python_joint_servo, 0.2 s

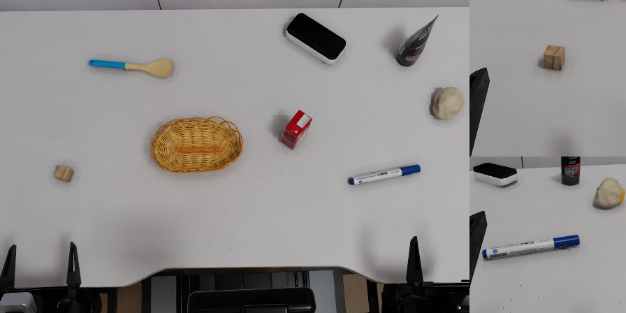R joints -1 1 -1 -3 1 3, 119 -330 137, 99 -1 10, 0 -100 -6, 94. L joints 2 0 -2 5 1 1, 118 335 107, 100 4 -4, 4 -100 -3, 94. Camera 31 13 909, 30 0 -96, -1 -100 0
right.servo_j([-0.012, 0.021, -0.024, -0.056, 0.012, 0.049])
right.gripper.move(0.094)
left.servo_j([0.028, 0.004, -0.040, 0.087, 0.023, 0.024])
left.gripper.move(0.094)

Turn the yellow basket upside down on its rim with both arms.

left.servo_j([0.031, 0.020, -0.052, 0.092, 0.010, 0.032])
left.gripper.move(0.054)
